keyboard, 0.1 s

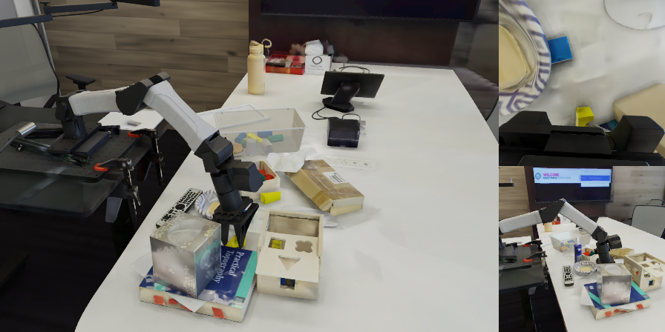R -48 699 808, 24 97 -5, 85 -23 -48, 47. Camera 726, 0 50 87, 100 0 0

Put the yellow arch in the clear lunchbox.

> x3
